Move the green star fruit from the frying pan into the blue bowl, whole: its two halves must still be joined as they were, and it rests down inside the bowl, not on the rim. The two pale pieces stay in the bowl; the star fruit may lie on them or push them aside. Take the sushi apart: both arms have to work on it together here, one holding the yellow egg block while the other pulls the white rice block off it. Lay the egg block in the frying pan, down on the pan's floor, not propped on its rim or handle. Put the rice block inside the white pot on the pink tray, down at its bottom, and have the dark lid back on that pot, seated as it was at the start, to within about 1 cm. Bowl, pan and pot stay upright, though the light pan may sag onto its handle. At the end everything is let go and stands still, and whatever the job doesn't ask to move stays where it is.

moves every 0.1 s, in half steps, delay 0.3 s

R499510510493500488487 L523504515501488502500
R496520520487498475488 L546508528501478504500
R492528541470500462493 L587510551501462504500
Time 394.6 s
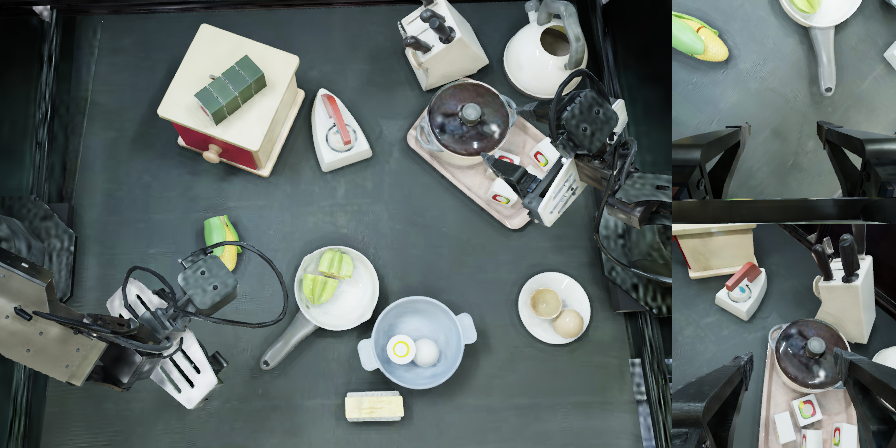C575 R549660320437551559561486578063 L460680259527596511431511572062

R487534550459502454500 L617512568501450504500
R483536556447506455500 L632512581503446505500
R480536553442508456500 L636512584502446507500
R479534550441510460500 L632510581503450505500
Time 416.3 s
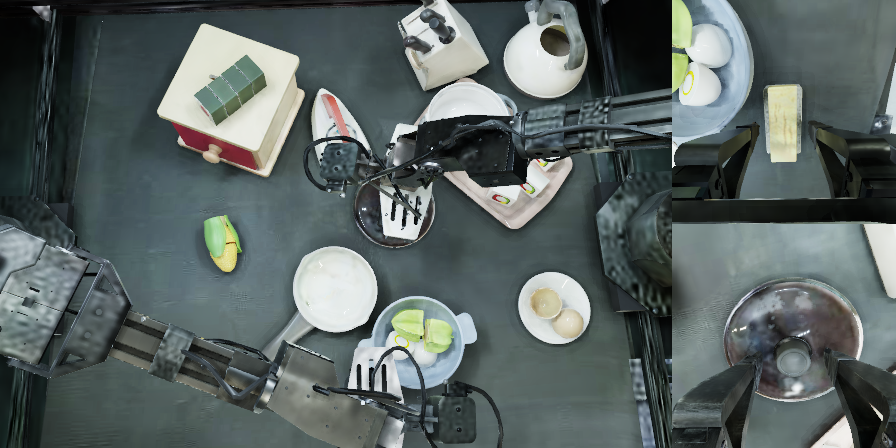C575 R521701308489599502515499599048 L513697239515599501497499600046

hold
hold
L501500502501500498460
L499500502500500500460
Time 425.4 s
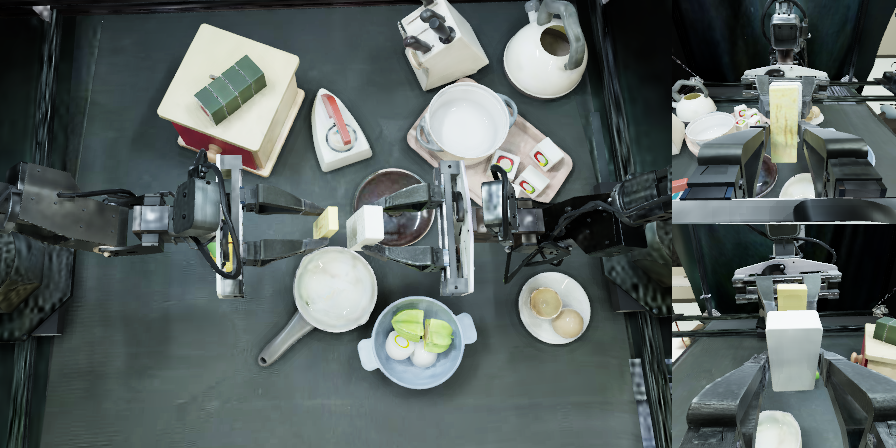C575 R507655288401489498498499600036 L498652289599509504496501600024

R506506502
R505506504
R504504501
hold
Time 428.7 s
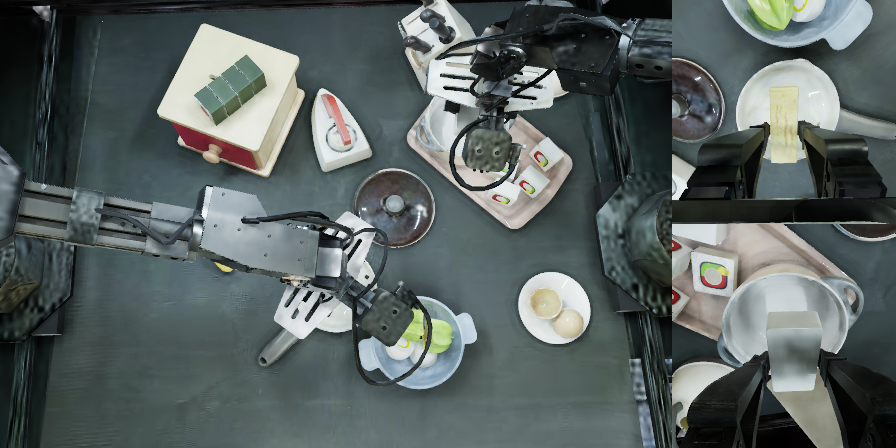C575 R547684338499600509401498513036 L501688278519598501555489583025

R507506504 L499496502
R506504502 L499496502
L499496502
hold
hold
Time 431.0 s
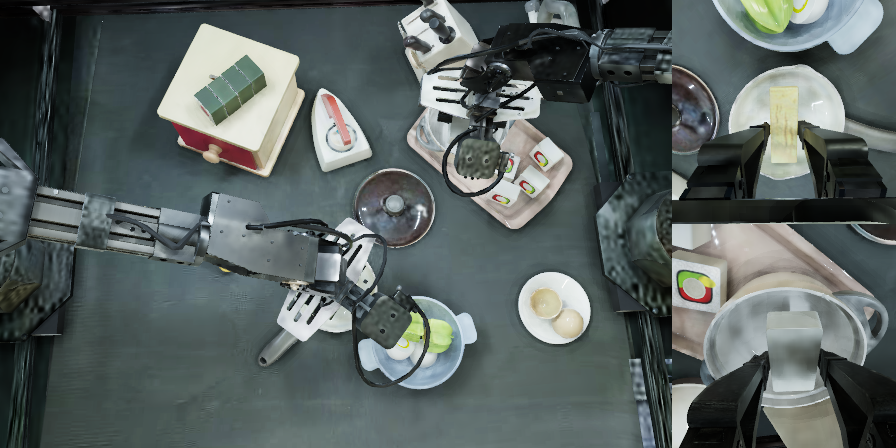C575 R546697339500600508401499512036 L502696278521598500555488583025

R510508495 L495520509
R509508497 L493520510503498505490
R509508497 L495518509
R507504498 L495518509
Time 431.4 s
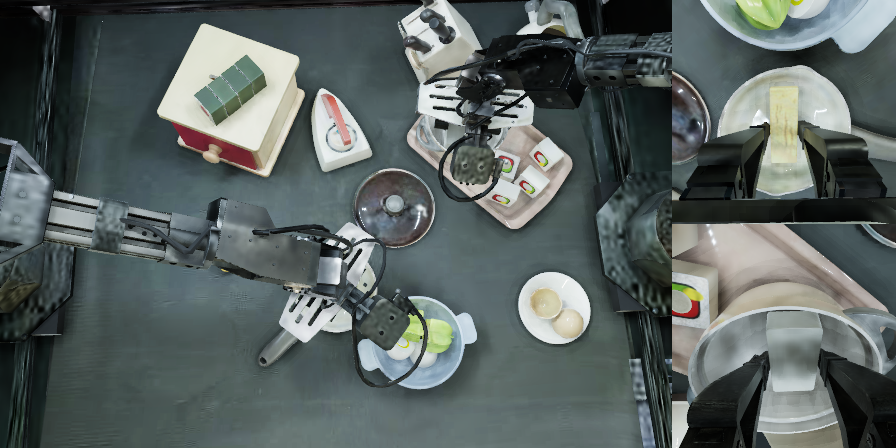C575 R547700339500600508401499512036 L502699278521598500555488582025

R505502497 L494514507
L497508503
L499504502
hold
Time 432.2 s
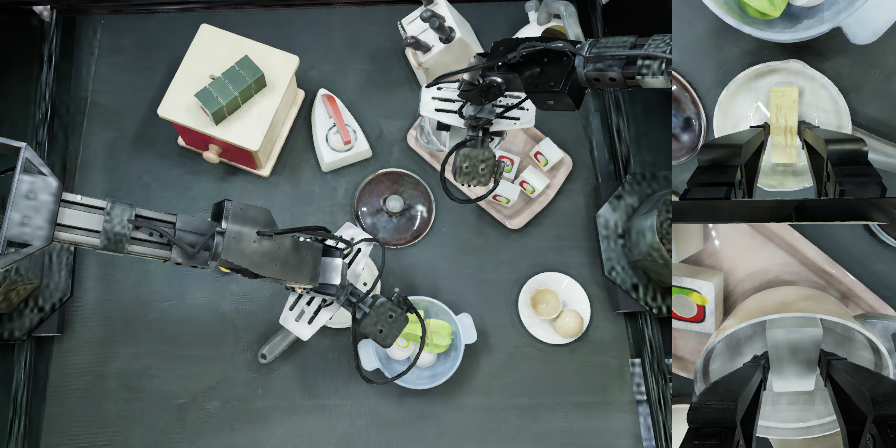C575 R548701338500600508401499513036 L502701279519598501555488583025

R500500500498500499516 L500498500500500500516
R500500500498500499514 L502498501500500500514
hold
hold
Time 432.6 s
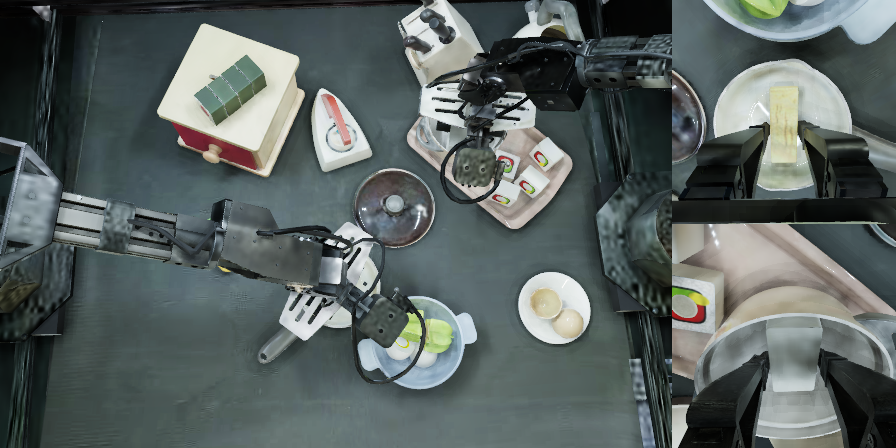C575 R548701338501600508401500513049 L501701279519598501555488583038

R498498501
R498498501
R498470501 L502474499
R498442501 L502448499
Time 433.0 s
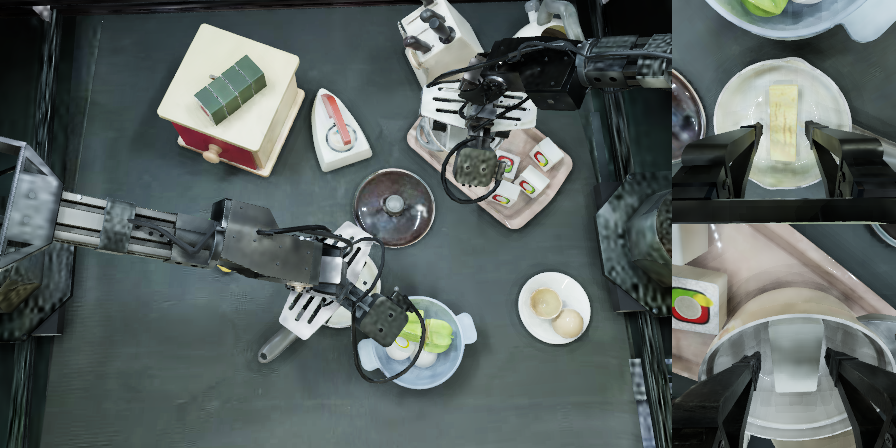C575 R548701338501600507401500513050 L501701279519598501555488583039

R493392502 L500406500
R491358503 L502368499
R473372479502534509506 L484358499500500494500
R456400460500568515506 L463364499
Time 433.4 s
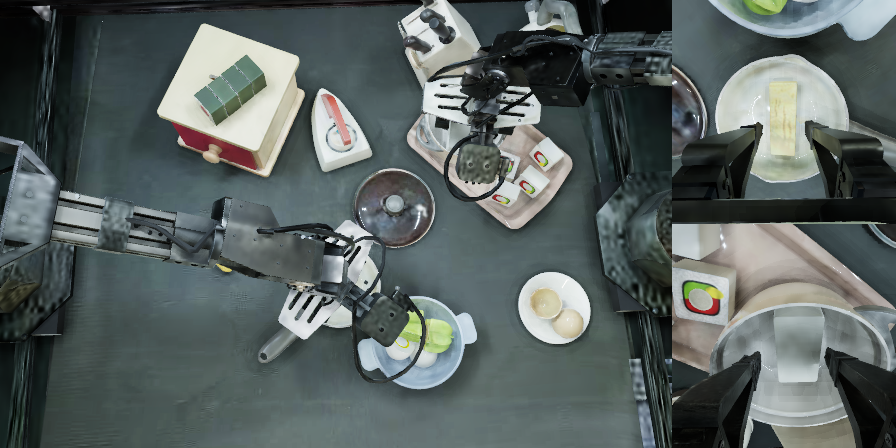C575 R548690338502600507401502513050 L501693279517599502555489583039

R437446437497588518500 L458394500
R428476426496592520500 L458424500
R425494423494596519500 L471462498
R426504426492598519500 L483484495
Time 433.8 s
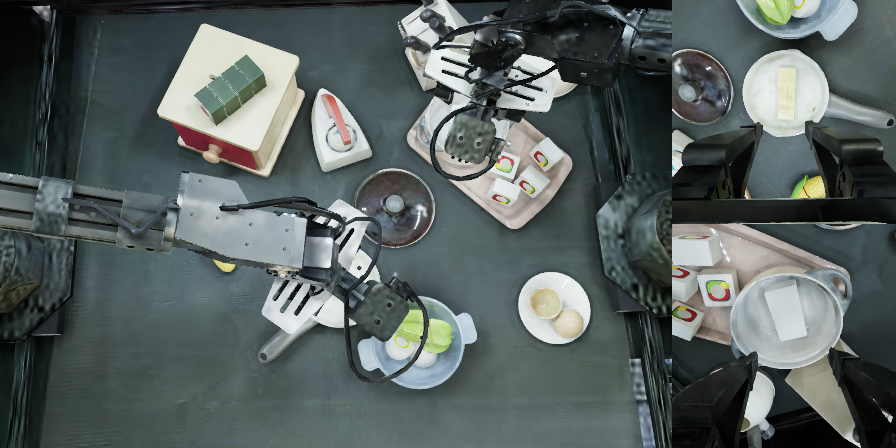C575 R542676332499600506416496555056 L496673280519598502554488583039

R426506428489598517500 L490494497
R427506428487598517500 L493496496
R427532428485592514500 L493496496
R429556431486584512500 L493494494
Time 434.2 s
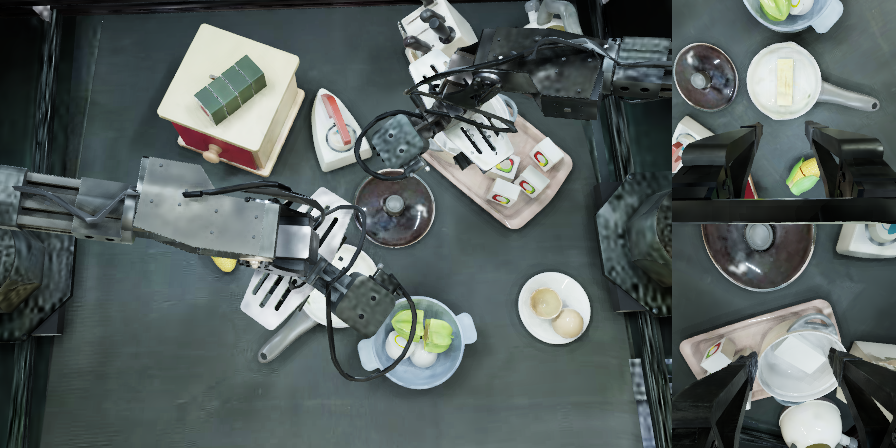C575 R532678320494600505468493594056 L494670280519598502554488584039

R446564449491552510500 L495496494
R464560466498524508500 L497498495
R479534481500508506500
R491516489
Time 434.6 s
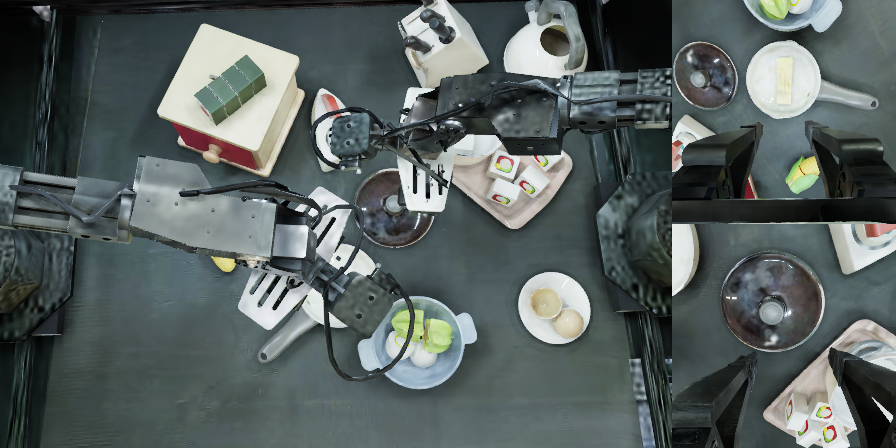C575 R522688310490599502513499599056 L493670280520598502554488584039

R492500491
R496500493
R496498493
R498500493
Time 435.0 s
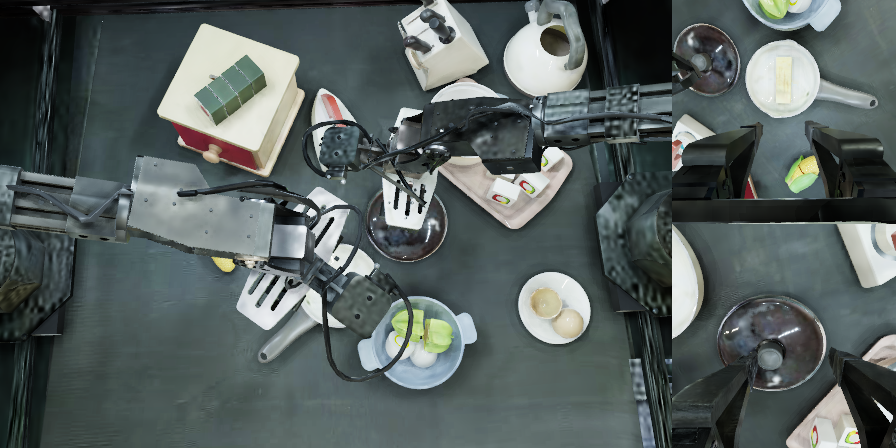C575 R521691309489599503516499599056 L493670280519598502554488583039

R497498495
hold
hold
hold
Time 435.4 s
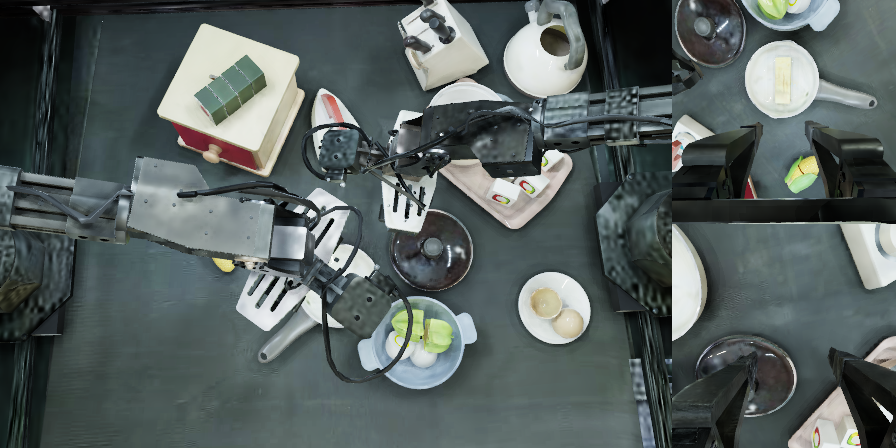C575 R521691308489599503515499599056 L493670280519598502554488583039

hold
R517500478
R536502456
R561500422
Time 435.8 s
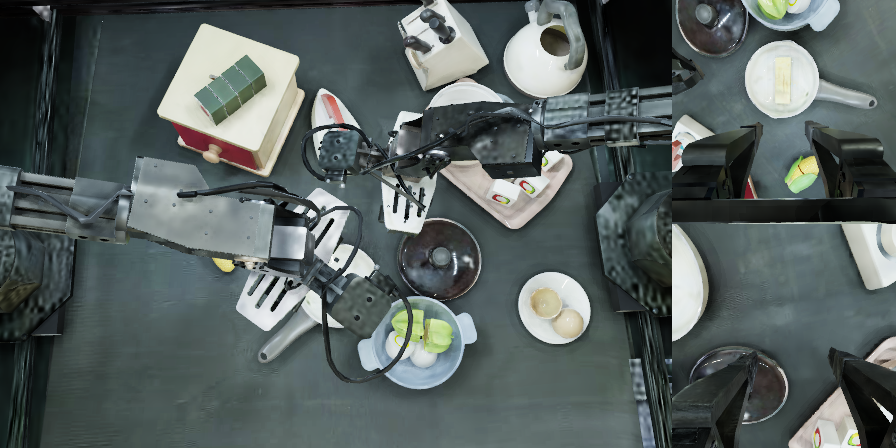C575 R521692308489599503516499599056 L493670280519598502554488583039

R577500404
R569500416
R555500435
R530500469
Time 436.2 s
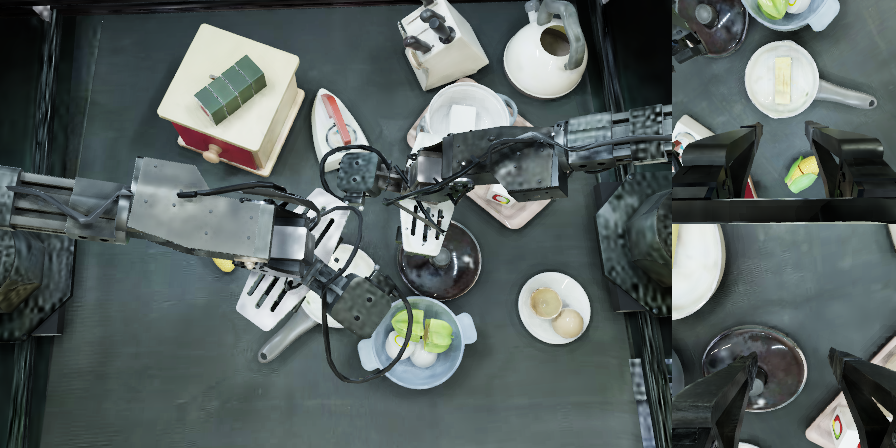C575 R531692295489599503516499599056 L493670280519598502554488583039

R514500489
R504500499
hold
hold
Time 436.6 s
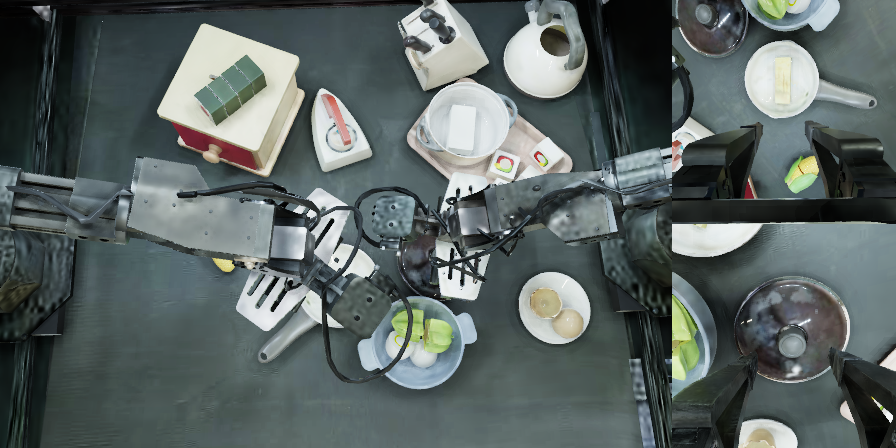C575 R536693289488599503515498599056 L493670280519598502554488583039

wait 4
R500518500
R500538500
R500548500
R502552501
R502536501
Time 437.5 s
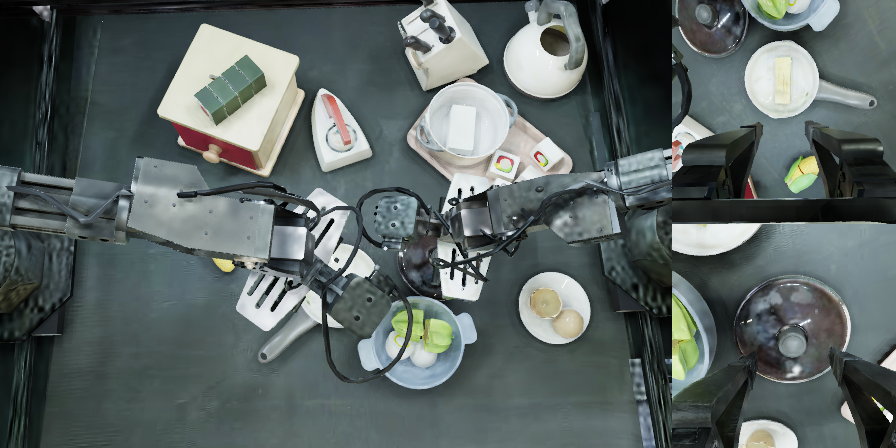C575 R536694289487599503515499599056 L493670280519598502554488583039

R504522499
R506512500
R506510502
R504508499499500498494
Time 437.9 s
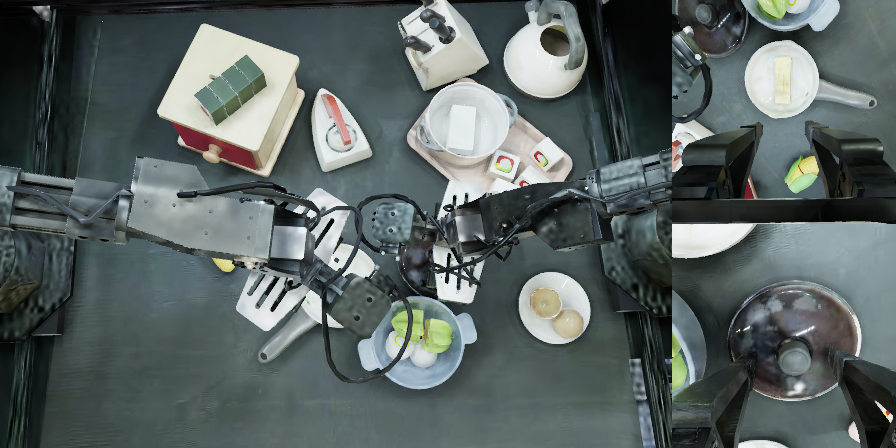C575 R536699289487599503515499599056 L493670280519598502554488583039

R504510501499498498494
R504508501499500498488
R501504502499500498488
R501502502501500498488
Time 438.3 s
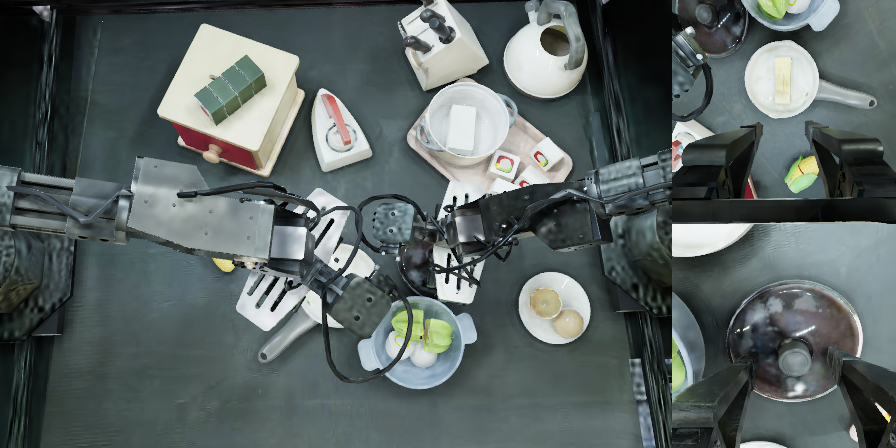C575 R536700289487599503515499599051 L493670280519598502554488583039

R499500502500500500488
R499498502500500500488
R500498500500500500488
R498498501500500500488
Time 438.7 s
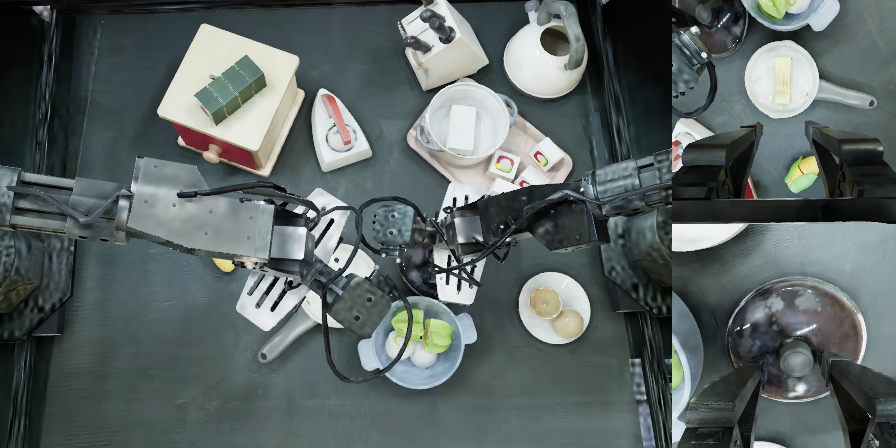C575 R537701289488599503515499599033 L493670280519598502554488583039

R498498501500500500488
R498498501500500500494
R500498500500502500494
R503494511500500500494
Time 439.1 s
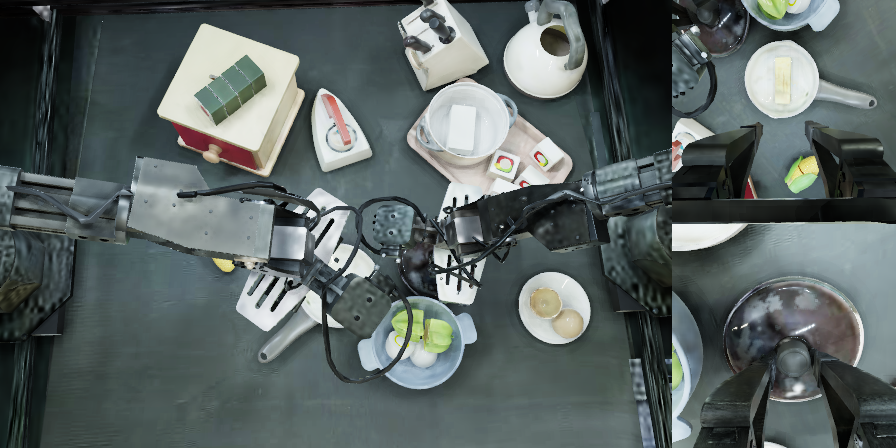C575 R537701289489599503514499599025 L493670280519598502554488583039

R503488524499500502504
R508476529
R508466528
R509434517
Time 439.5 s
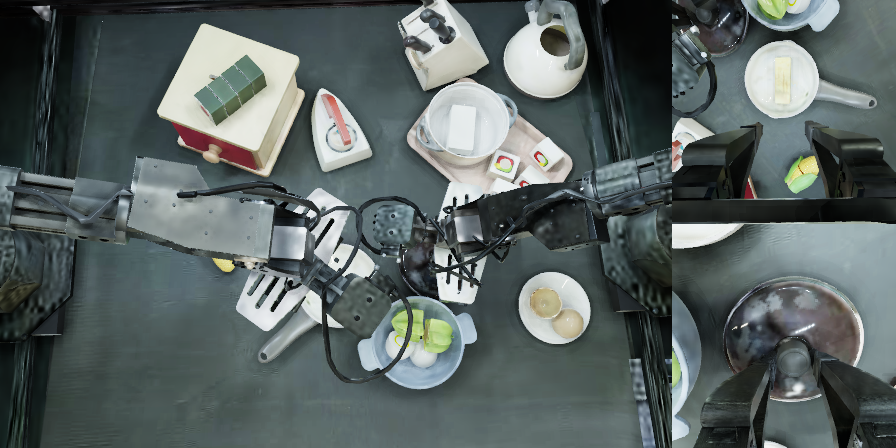C575 R537700291489599502514499599025 L493670280519598502554488583039

R507404511
R503380526
R503372545501502504500
R512410587501506502500
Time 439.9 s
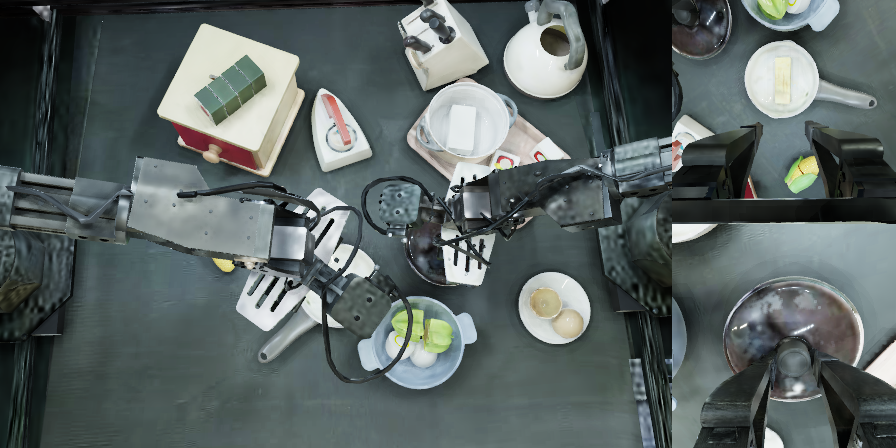C575 R539691294490599502515499599025 L493670280519598502554488583039

R519450618501510502500
R525480641499512502500
R524488645501512502500
R522500636501510504500
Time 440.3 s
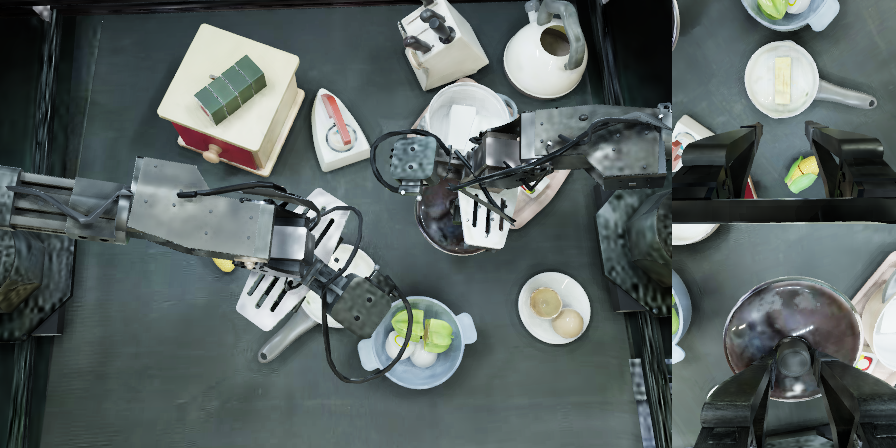C575 R542676307490599503516499599025 L493670280519598502554488583039

R520512629501506502500
R511528591
R504540556
R496528522
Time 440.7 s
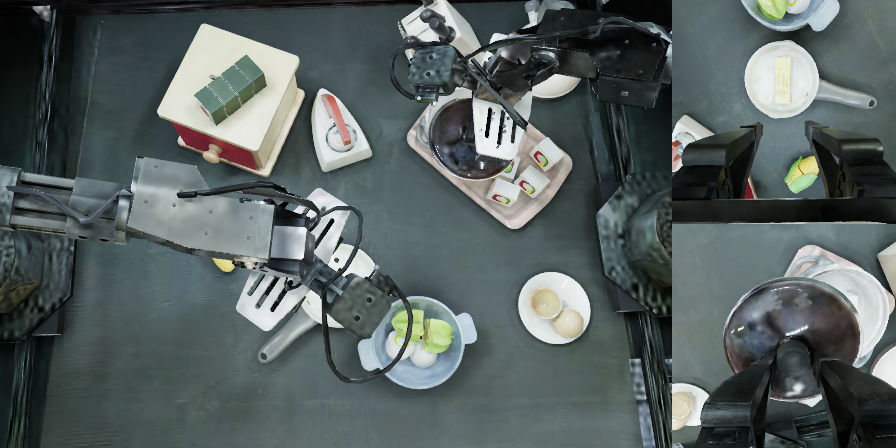C575 R547677333489599503521499598025 L493670280519598502554488583039

R496516505
R501508498
R501504498
R501504498
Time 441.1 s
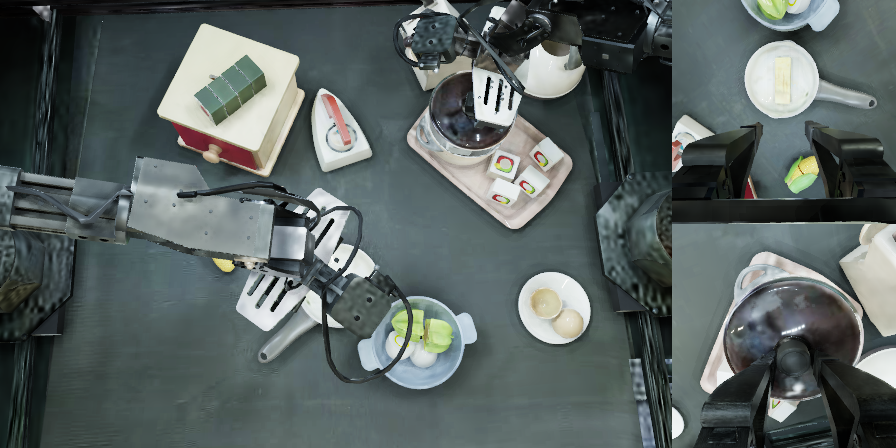C575 R547681338488599504521499598025 L493670280519598502554488583039

R501504498
R501504498
hold
hold
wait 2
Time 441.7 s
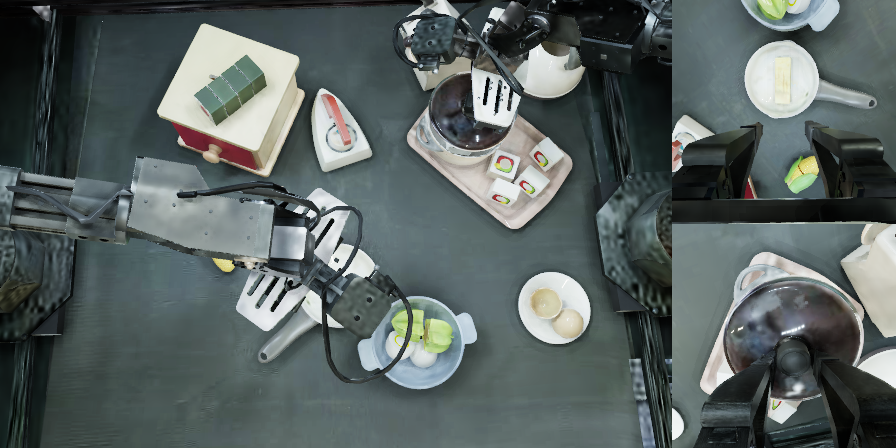C575 R547681338489599503521499598025 L493670280519598502554488583039

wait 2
R502514501
R504528501
R501532502
R499530502
R502518501
R502508501
hold
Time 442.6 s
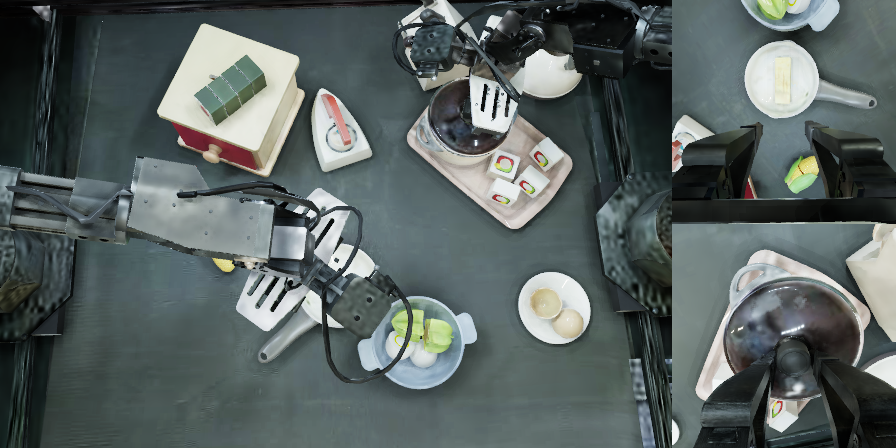C575 R547686338489599503521499598025 L493670280519598502554488583039

hold
hold
R499500502500502500523
R499502502500502500523
R499500502500500500516
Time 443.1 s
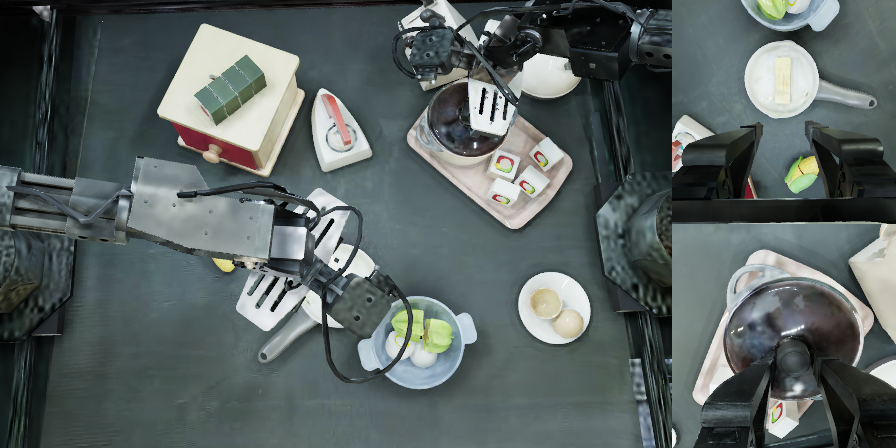C575 R547687338489599503521499598025 L493670280519598502554488583039

hold
hold
hold
hold
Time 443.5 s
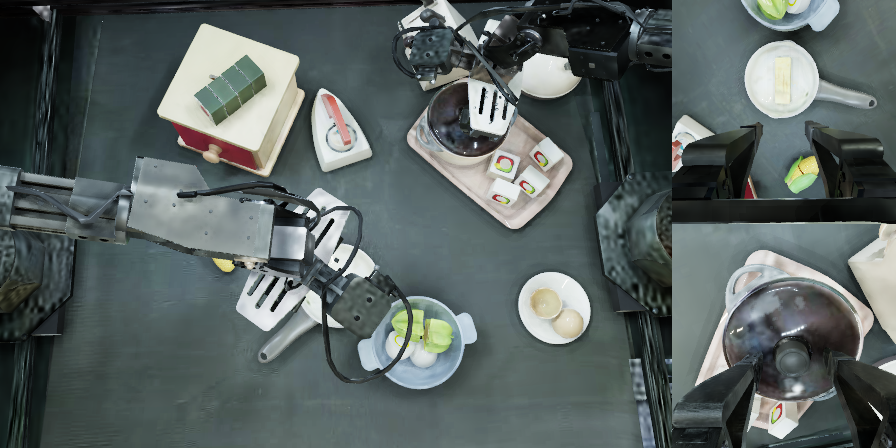C575 R547687338489599503521499598048 L493670280519598502554488583039

R500474500
R501446498
R506406495
R515380492
R523394486
R525420485
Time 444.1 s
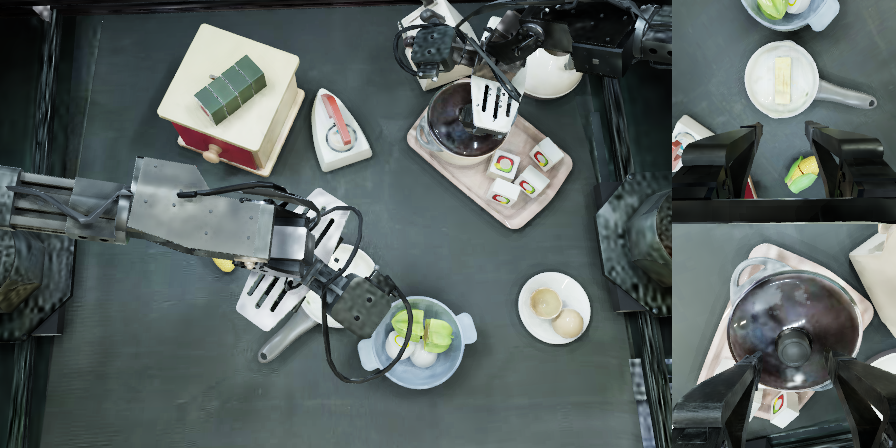C575 R549681337490600502521500598048 L493670280519598502554488583039

R517454492
R504474499
R499486502
R497488503
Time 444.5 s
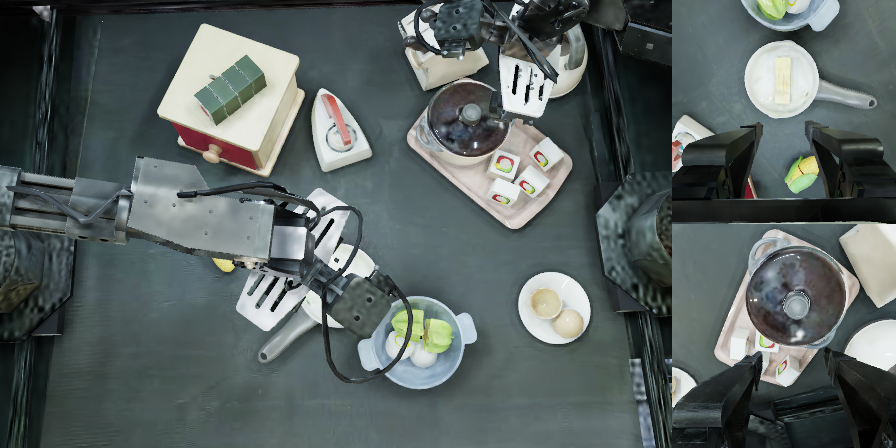C575 R553668334490599502521500598048 L493670280519598502554488583039

R495488503
R494488505
R497492503
R498494501
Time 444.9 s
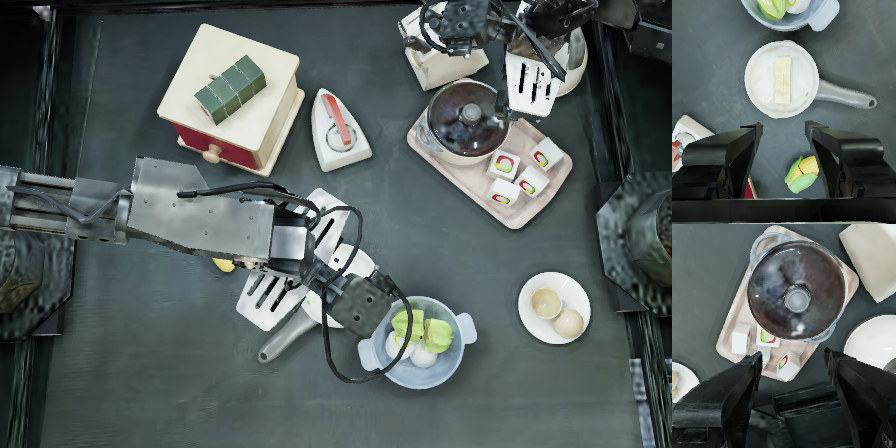C575 R553667334490599502521500598048 L493670280519598502554488583039

R498496499
hold
hold
hold
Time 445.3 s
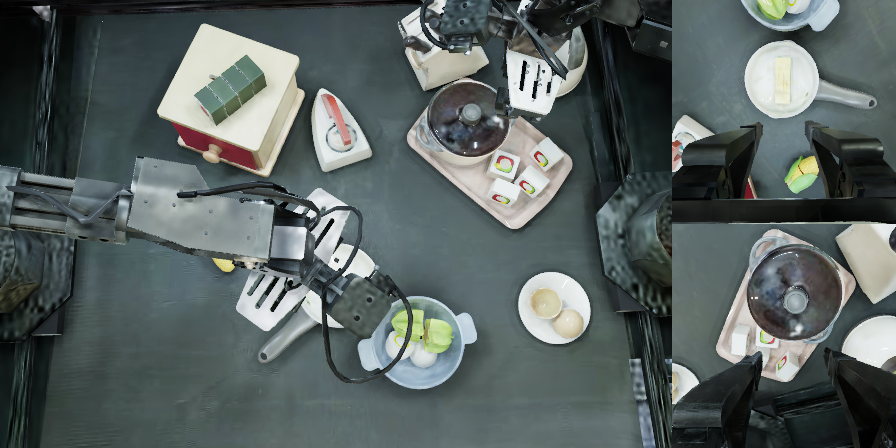C575 R553666334489599503521499598048 L493670280519598502554488583039

hold
hold
hold
hold
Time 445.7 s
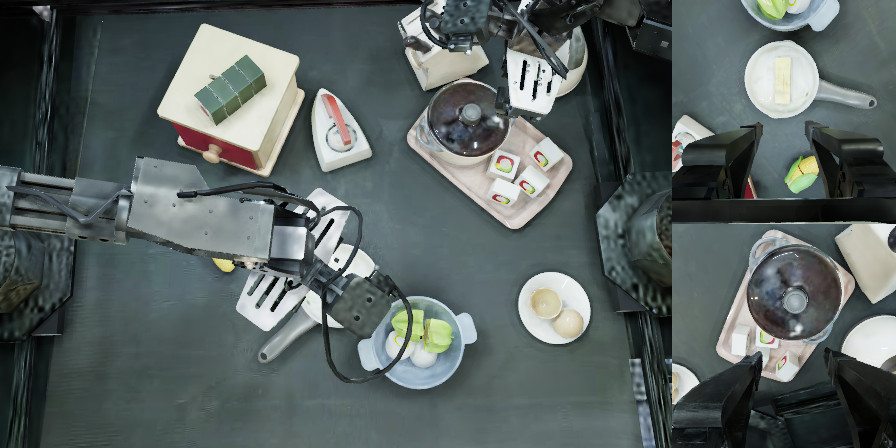C575 R553666335489599503521499598048 L493670280519598502554488583039

hold
hold
hold
hold
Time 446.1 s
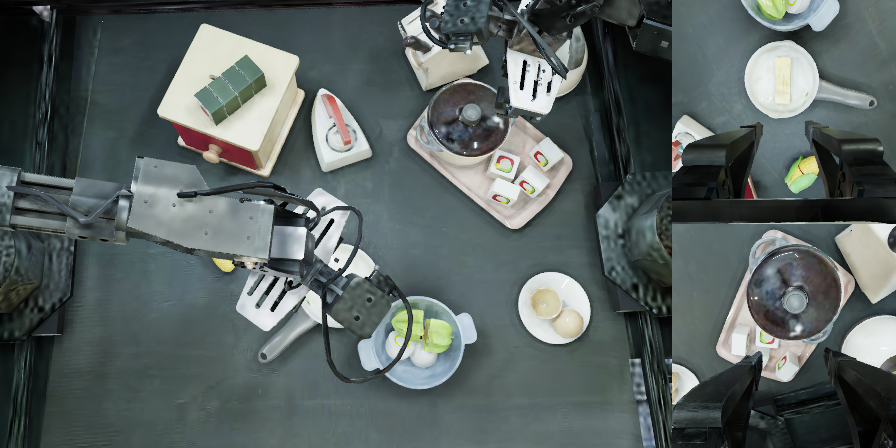C575 R553666335489599503522499598048 L493670280519598502554488583039

hold
hold
hold
hold
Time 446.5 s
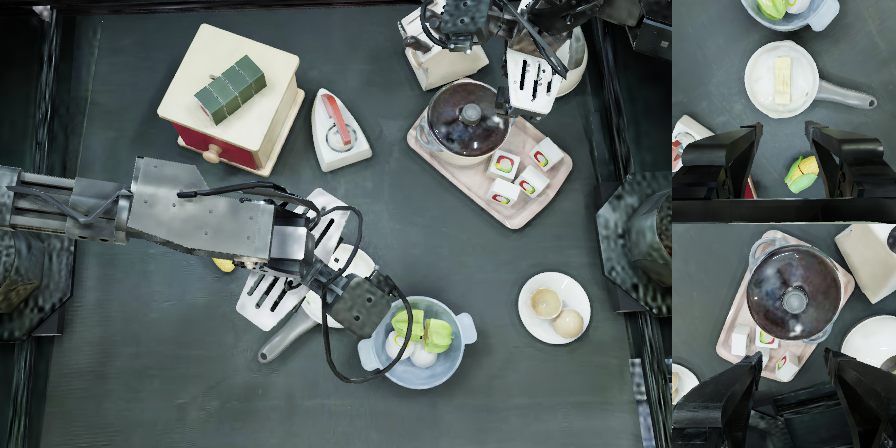C575 R553666335489599503522499598048 L493670280519598502554488583039

done
